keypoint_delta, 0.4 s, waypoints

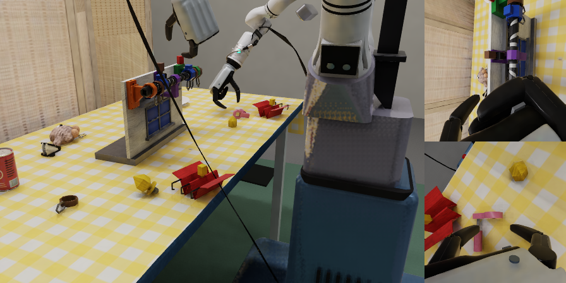R 69 342 1278, 47 79 -40, -88 39 -26, 43, tips -7 68 134, -6 131 141, -14 89 85, -32 88 81, -51 93 79. L -83 99 901, -55 67 50, 66 72 -23, 40, tips 13 65 135, 15 126 142, 20 86 84, 37 87 77, 55 94 72. Camera 391, 0 35 93, 100 0 0

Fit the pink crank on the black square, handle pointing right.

R502502497508495502496502498t500500500i500500500m500500500l500500500 L500500500503503500497496502t500500500i500500500l500500500
